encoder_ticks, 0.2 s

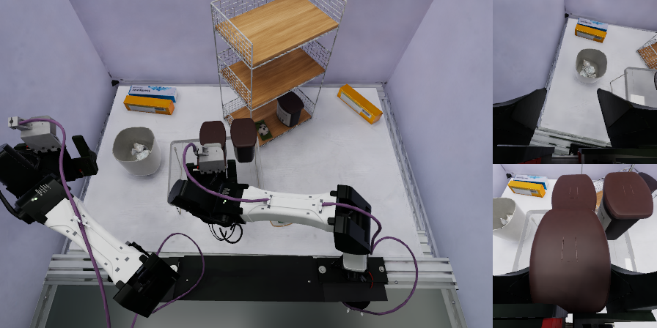R joints 77 108 92 -37 61 50, 229 94 209, 92 10 -38, 10 -99 -2, 73. L joints 54 51 64 -47 41 21, 222 434 314, 89 15 -42, 17 -99 0, 89. Camera -156 -10 940, 49 2 -87, 0 -100 -2
2922,3274,3094,1630,2737,2614,73,2665,2630,2780,1518,2511,2286,89

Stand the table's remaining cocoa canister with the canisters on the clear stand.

2922,3272,3092,1627,2747,2614,32,2665,2630,2780,1518,2511,2286,89
